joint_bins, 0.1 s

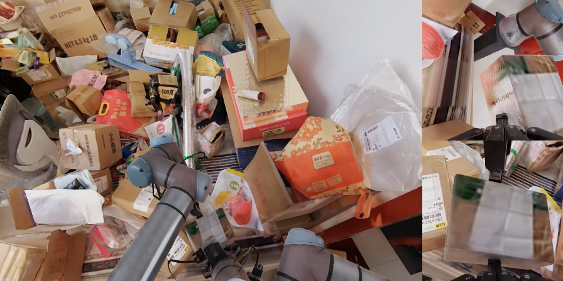R joints 138 -115 124 -116 -106 207, 204 15 371, 39 2 -92, 32 -94 11, 0. L joints 55 -82 96 -74 -124 -120, 327 53 350, -66 -21 -72, -74 1 68, 0. Camera 138 41 1095, 56 -11 -82, -23 -97 -2

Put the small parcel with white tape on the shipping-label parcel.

131 139 120 126 130 130 0 137 130 128 132 132 135 1
